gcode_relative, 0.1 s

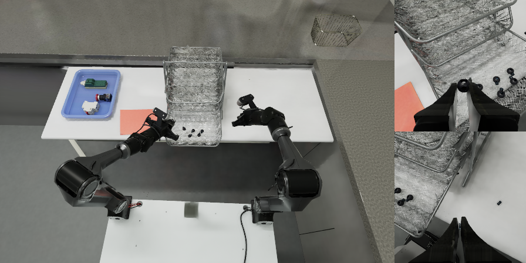R 352 -203 172, 48 35 -80, 47 -88 -10, 2. L 331 98 152, 72 -41 -56, -52 -85 -5, 14. Camera -161 -27 978, 48 1 -88, 3 -100 0

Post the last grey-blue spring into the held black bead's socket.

T1 G91 G1 X-4.4 Y15.0 Z6.8 A1.7 B-1.5 C2.7 S0.0
T2 G91 G1 X-5.0 Y-13.2 Z1.5 A-4.1 B-0.3 C-2.8 S0.0
